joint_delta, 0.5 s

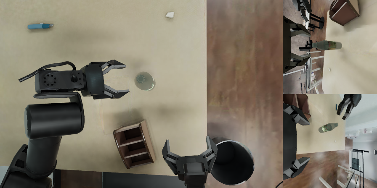R joints 22 -8 -10 -160 -18 79 -1, 356 -231 192, 79 10 -60, 12 -99 -1, 107. L joints -41 1 -28 -91 145 -50 86, 521 -47 234, 11 -73 -67, 99 15 1, 65. Camera 458 -196 845, 3 15 -99, 1 -99 -15

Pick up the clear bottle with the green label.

L492510485498525486484499
